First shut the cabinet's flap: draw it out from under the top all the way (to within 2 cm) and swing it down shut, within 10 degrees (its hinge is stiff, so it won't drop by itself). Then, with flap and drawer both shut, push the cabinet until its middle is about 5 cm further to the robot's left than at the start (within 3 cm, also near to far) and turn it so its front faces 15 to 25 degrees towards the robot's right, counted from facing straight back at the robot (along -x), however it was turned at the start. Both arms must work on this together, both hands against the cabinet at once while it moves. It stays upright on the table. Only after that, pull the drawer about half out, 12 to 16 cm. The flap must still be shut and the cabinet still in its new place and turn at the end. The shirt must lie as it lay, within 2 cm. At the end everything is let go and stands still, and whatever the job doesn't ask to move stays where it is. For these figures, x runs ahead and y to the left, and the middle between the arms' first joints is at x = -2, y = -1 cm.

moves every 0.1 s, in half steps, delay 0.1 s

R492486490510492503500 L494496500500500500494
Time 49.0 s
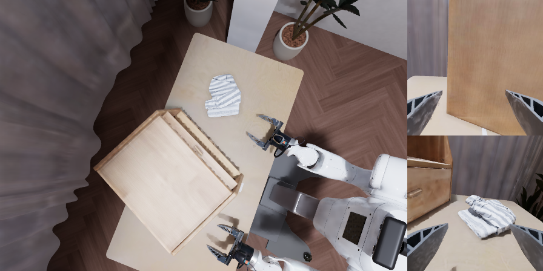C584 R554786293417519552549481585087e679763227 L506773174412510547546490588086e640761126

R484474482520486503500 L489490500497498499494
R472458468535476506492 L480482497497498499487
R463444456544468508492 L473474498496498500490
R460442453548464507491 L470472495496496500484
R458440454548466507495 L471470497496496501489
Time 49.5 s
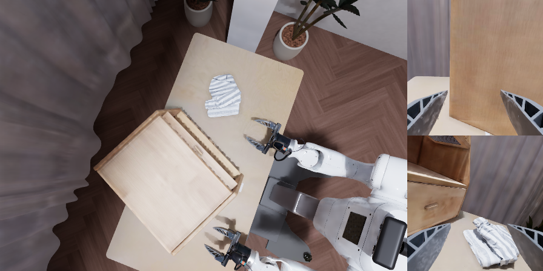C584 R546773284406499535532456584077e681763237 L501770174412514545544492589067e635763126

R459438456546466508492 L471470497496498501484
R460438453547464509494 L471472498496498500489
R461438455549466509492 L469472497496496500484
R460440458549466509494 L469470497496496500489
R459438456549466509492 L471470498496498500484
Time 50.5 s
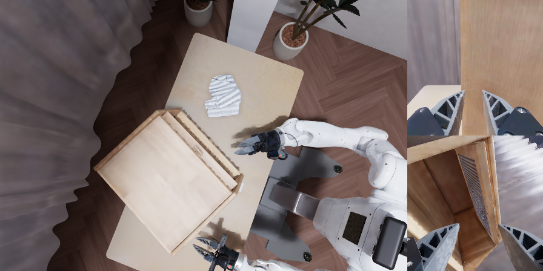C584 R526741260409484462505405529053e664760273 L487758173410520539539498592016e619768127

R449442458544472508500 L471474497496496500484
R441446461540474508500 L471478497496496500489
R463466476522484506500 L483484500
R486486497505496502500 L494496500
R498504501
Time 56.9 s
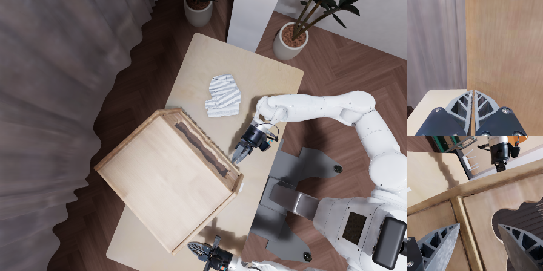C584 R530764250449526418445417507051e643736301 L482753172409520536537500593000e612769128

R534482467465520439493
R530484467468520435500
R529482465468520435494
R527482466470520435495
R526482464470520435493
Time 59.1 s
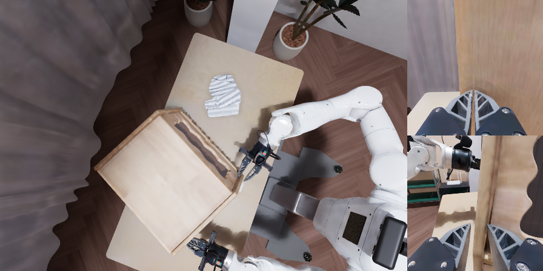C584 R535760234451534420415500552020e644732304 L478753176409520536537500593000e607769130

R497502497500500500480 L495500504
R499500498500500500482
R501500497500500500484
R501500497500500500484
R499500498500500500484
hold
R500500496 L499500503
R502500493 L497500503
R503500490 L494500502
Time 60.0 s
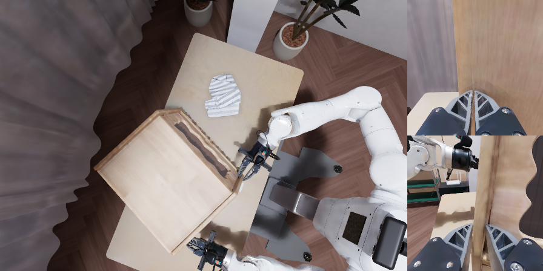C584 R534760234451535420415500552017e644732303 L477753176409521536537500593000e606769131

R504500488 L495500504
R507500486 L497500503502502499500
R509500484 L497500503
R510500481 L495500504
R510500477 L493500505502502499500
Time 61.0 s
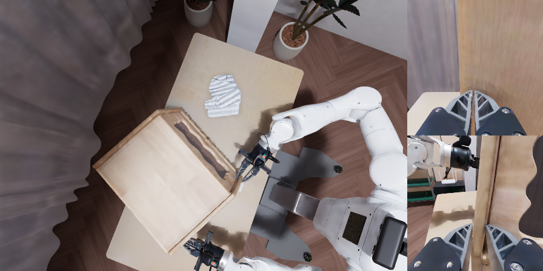C584 R533760232446536424418498557017e644733303 L474754176410521538538497592000e603769131

R515500451495500498490 L486498497506504498500
R515500447495500498490 L483498496506504498500
R516500442495498498490 L483498496506504500500
R500500500500500500490 L500500500500500500500
R500500500500500500490 L500500500500500500500
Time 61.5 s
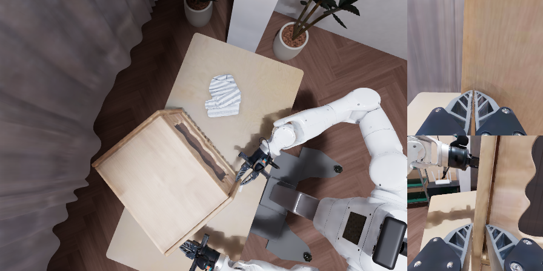C584 R532760229442535426421498561017e645734303 L471754175411521540539493592000e600769131

R502502499
R501500508
R501500508
R502502506
R500500506
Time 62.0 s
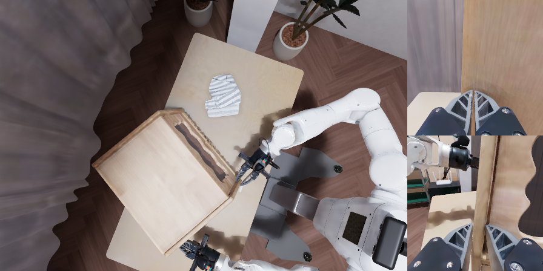C584 R532760229443535426421498561017e644735302 L471754174411521540540493592000e600768130

R500500506
R502500506490494491514 L503498503495508509500
R504498505477488481505 L506496504489514515500
R501498504481478484500 L505500502493520509500
R498498505490472491500 L503504501499526503500
R496498506493470492500 L499504498500530500500
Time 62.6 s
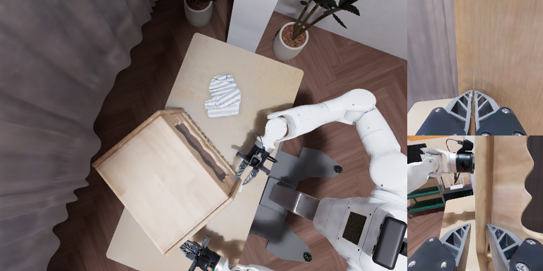C584 R534760230456532416414513549022e639735301 L472753175415517550550500586000e599767124

R494498507491470493500 L499504496499530498500
R491498506491468493500 L497502497500528500500
R491500504491468495500 L494500496500524500500
R488498503491472495494 L494500496500518500500
R489502504493476494494 L495500498500514500500
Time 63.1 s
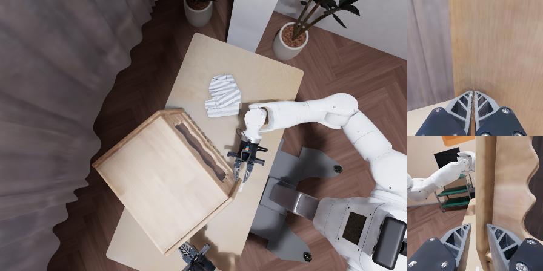C584 R534759231485527405405522521020e623735297 L471753175430517569570499571000e592761115

R490500502497486497493 L498502501500510500500
R491500499497494499500
hold
Re496490506
Re500488506
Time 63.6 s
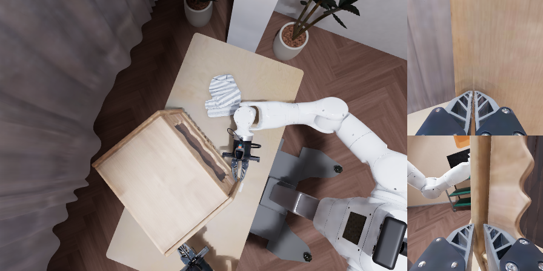C584 R532759231495523403404524510012e615734294 L471753175434517573574500567000e590759113

R499502503
R501502502
hold
hold
hold
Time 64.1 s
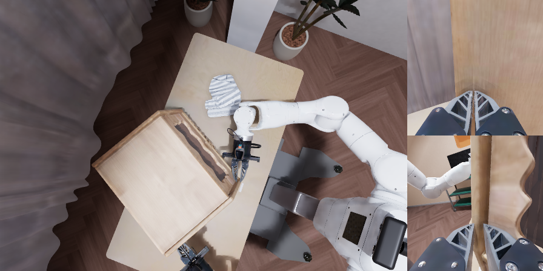C584 R532759231495524403404524511012e615733294 L471753175434517573574500567000e590759113

hold
R501500497 L499500503
R500500496 L497500503
R500500496 L496500501
R500500496 L496500501
R502500493e501486508 L496500501
R502500493499502498500e502484510 L494500502
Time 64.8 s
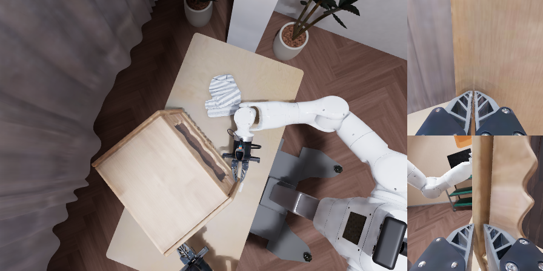C584 R532759230495523403404524511012e615733295 L470753175434517573574499567000e589759113

R502502493 L494500500
R502502488 L494500500
R501500487 L491500499
R502500482500500500500 L491500499
R501502476 L488498498
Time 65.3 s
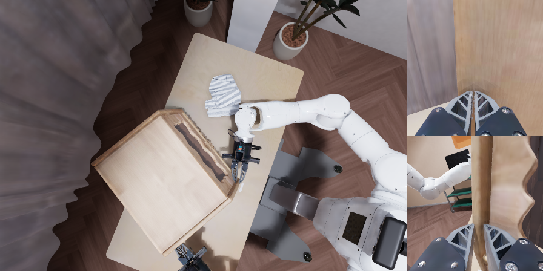C584 R531759230493524403404524513012e615731296 L469754175434517573574499567000e587759113

R502502471497500499500 L488498496
R500500468e496494501 L485498495
R500500463497500499500e496494501 L484498493
R502502462 L484500493
R502500462499500498500 L484500493
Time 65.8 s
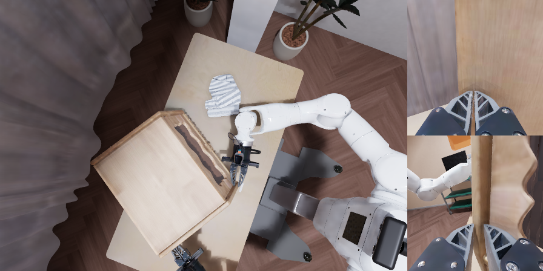C584 R530759227491523403404525515012e615730296 L465754173434517573574499567000e585758113

R500500500500500500500 L500500500
R500500500500500500500 L500500500
R500502511
L497500497
R501500504
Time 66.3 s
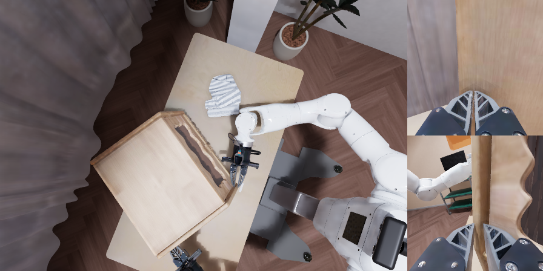C584 R530760226489524404405525517012e615731296 L464754172434517573574499567000e584757113

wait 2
R499498496 L503498501
R495496493499496503500 L503498503
R496498491 L501498502
R498500490 L499498503
R500502489
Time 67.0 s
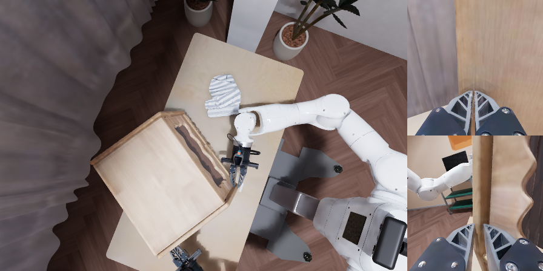C584 R529759225490523403404524515012e614731296 L464754173434517573574500567000e584757113

R501502487 L498498501
R501502487 L496500501
R500502483499500498500 L494500500
R501502480 L494498500
R501502476500500500500e498496501 L493498498
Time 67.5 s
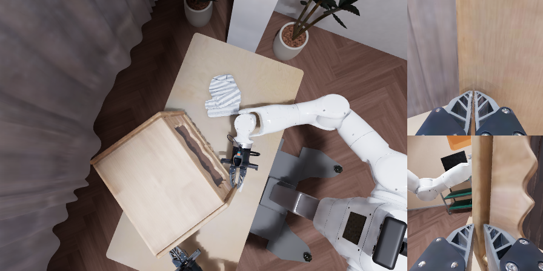C584 R529759224489523403405525517012e614731296 L463754172434517573574499567000e583757114

R500502474e496496501 L493498498
R501502476500500500500 L492500497
R501502476 L490500497
R502502473 L490500497
R502502473 L490500497498502501500
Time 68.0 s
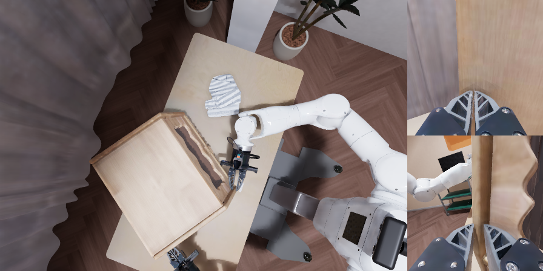C584 R528759222487524404405525519013e614730296 L461753171434517573574499567000e581756114

R502502471497498499500 L492500497
R500500500500500500500 L500500500
R500500500 L500500500
R504500509
R503500507
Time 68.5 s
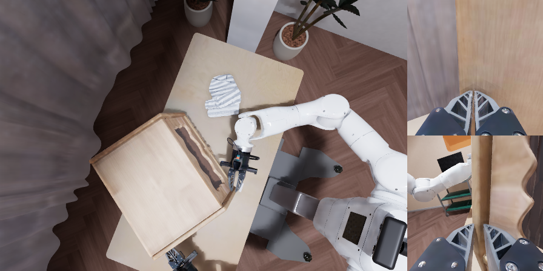C584 R528759221487523404405525519012e614731296 L460753171435517574575500566000e580755113

R500500506
hold
hold
R499500503491500510500
R497498503485500521500
R499506503480502525500
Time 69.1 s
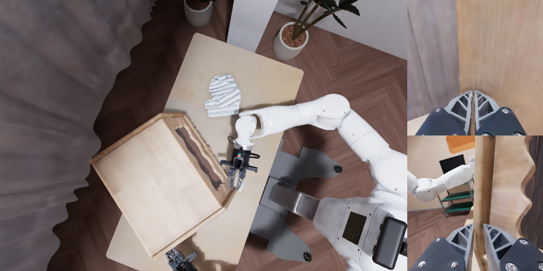C584 R528759223485517403403518518012e615733295 L460753171435517574575500566000e580755113

R497504499477502529500
R497508499475504529500
R497506497476504531500
R498506494479506530500
R495504493481508527500
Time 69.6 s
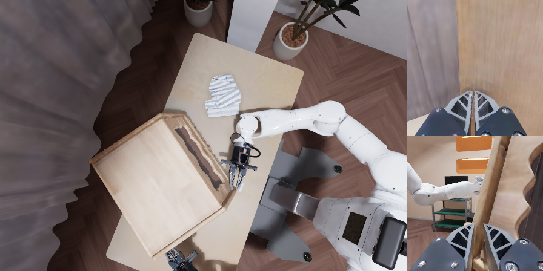C584 R527760223481494402402495519012e616740291 L460753171435517574575500566000e580755113

R498502494484506519500
R497502493489504511500
R497502493496502506500
R497502493
R497502493
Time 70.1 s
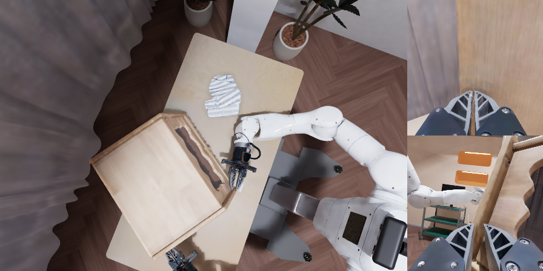C584 R527759223479482404404484524013e617744287 L460753171435517574575500566000e580755113

R497502493
R497502493
R497502493
R497502493
R497502493
R497502493
R497502493
R497502493
R497502493
R497502493
R498502490
R498502490 L498500501
R497502488 L496500500
R499502486 L496500500
R497502482499502498500 L494500500
R498502479 L494500500
R500500500500500500500 L500500500
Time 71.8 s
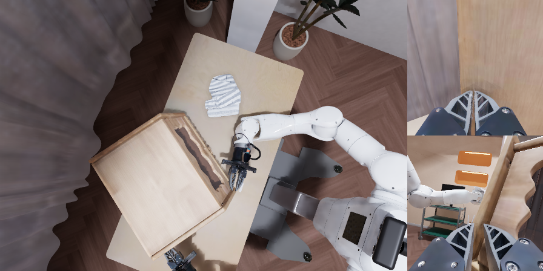C584 R526759222478483404405484525012e617744287 L459753171435517574575500566000e579755114

R500500500500500500500 L500500500
R498500512
R499500509
R500500504
hold
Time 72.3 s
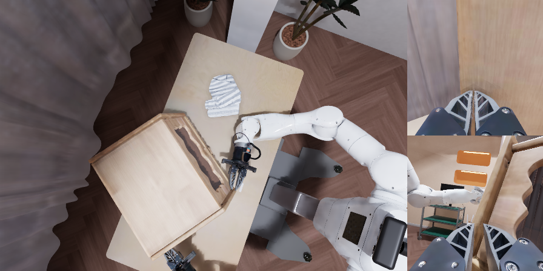C584 R527760223478483404404484525012e618744288 L459754171435517574575500566000e579755114

hold
R506496515501504497500 L501500497500496500500
R514494529501508497500 L505500496500492500500
R498478561504524490507 L509500496500486500500
R477458584507536484507 L510500498501482502500
R453438598510544483510 L512498502501476502500
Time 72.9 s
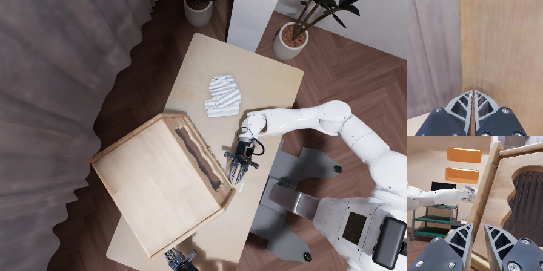C584 R525755234462487408409490540018e626740295 L459753170428517567568501573000e583758116

R434430599512548480507 L510500504503472501500
R427422598512548480510 L513496506503472501500
R427420598512548480507 L513498506501472502500
R426420596512548480510 L510496504501470502500
R425418594512548480507e491474510 L512498508503472501500
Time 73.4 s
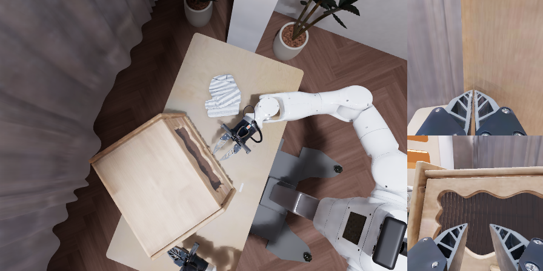C584 R505739260425508435435501576033e633729304 L461754169412516545545501589000e592765124

R425422588510544483508e470484499 L511498511503476501500
R423424582509540486505 L508500510501476502500
R420436575508534488505 L506498510501480502500
R418442571507530491500 L504500511502486499500
R417452563505526491500 L503498507502490499500
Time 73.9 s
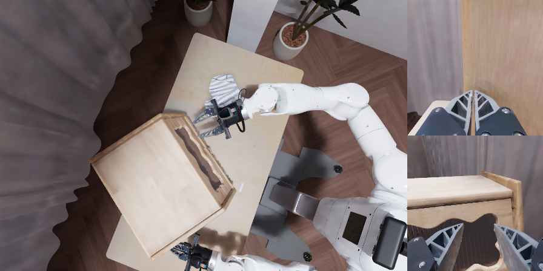C584 R486723282409525466465501594043e622722302 L462754171405515527527500596000e597769134

R418458558505522491500 L500496506501494502500
R417460557504522490500 L500498504
R418460558503522490500
R451472533502512495500e444474468
R485490506e481498486
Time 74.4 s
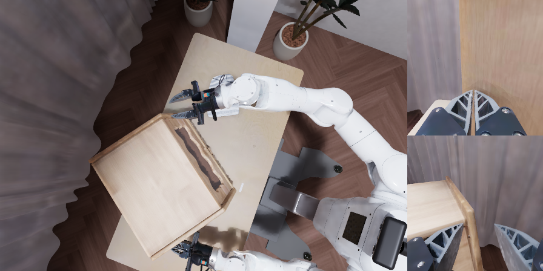C584 R468714296407532483482499598043e605714296 L462753172404514524524500597000e597769136

hold
hold
hold
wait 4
R488506492 L502500499
R477510481498500501500 L504500499
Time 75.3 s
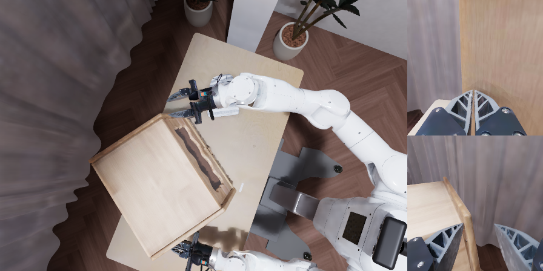C584 R467714295407533484483500598043e602713294 L462753172404514524524500597000e597769136

R474510478
R476508484 L502500499
R480506488 L500500500
R486504491
R487502494501500502492 L499500498
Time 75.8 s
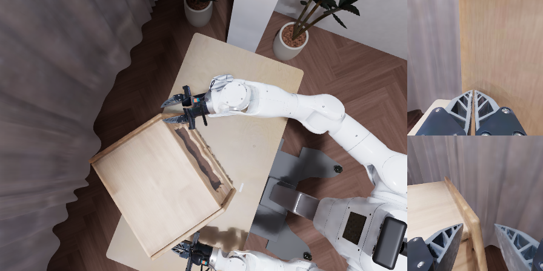C584 R461717291407533483482501598043e597713290 L463753172404514524524500597000e597769136

R487502494501500502492 L497500499
R489504494500500500495
R488502492
R491500495500500500491
R493500494502498499491 L498500501
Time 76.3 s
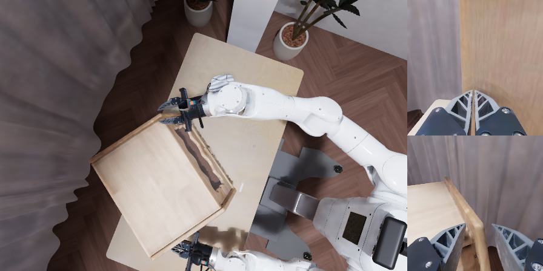C584 R458717289407532483483501598032e595712288 L462754172404514524524500597000e597769137

R496500500502498499468
R498498501500500500472
R499498498500500500482
R499498498500500500482
R499498498500500500482
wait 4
R501498497
R500498496 L498500501
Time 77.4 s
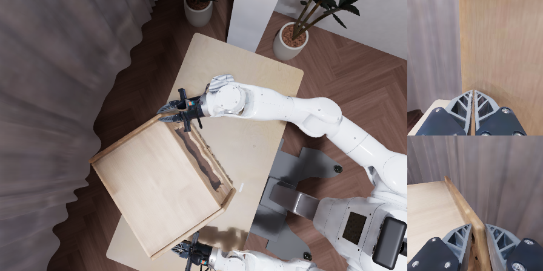C584 R458717289407533484483500598018e595712287 L462754172404514524524500597000e597769137

R502498495 L496500501
R504498494
R505498491 L496500500
R505498491 L496500500
R507498491498500501490 L494500502
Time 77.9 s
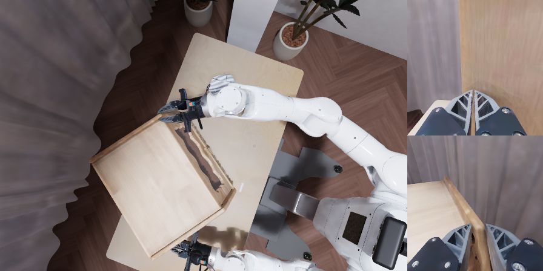C584 R458717289407533485484499599018e595713288 L461754172404514524524500597000e596769137

R509496490 L495500504
R510496487 L494500507500504500500
R510498487498500501490 L492500507
R511496489 L493498509502506499500
R511498489498500501490 L494498511502508499500
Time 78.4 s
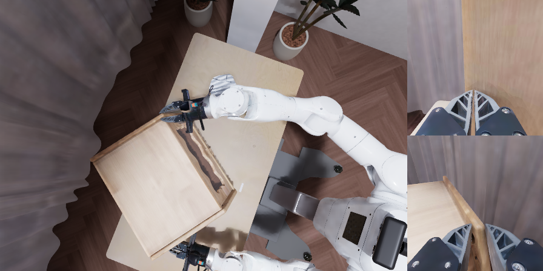C584 R461717290406533488487499599018e597715289 L459754171404514524525501597000e594769136

R511498489498502501490 L493498514502508499500
R513496490498502501490 L493498514502508499500
R515496490498502501490 L491498516502510499500
R517498489498502501490 L490498517503510501500
R517498489498502501490 L490498517503510501500
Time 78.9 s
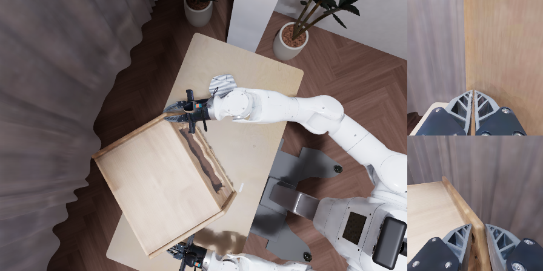C584 R464717291406532493492499600018e600718291 L457754172405514529530501596000e591768134

R517498489498502501490 L490498517502510499500
R516498487500502500490 L490498519502510499500
R516498487500502500490 L490498519502510499500
R518498486498502501490 L490498519503510501500
R518498486497502499490 L491496521503510501500
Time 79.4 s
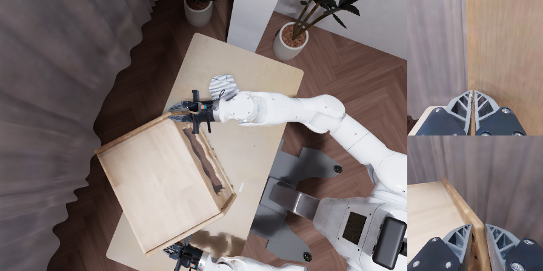C584 R468717292405532499498499600018e603721292 L453754173407514534535501594000e587766132

R516498487497502499490 L492498523502510499500
R516498485498502501490 L492498523502512499500
R518498484498502501490 L492498523502512499500
R518498484498502501490 L492498523502510499500
R516498485498502501490e513502510 L493498524503510501500
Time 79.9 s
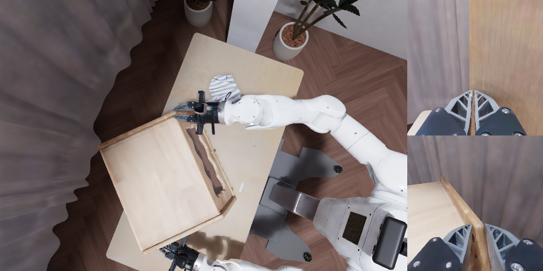C584 R472717292405532504504499600017e605724293 L450754174409515539540500592000e584765131

R515498483498502501490e513498510 L493498526503512501500
R510498483 L498498522502510499500
R510498481500498500490 L498498522502508499500
R512498482500500500490 L495498526500510500500
R510498481 L499498524500508500500
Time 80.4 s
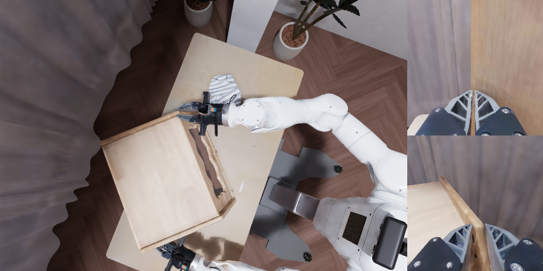C584 R475717293406532509510499600017e608725294 L447754175411515544545501590000e581763130

R507498480498498501490 L501498523502508499500
R510498481498500501490 L499498524503510501500
R507498480e508492510 L499498524503508501500
R505498479e507486512 L502498521502506499500
R503500480 L504498522502506499500
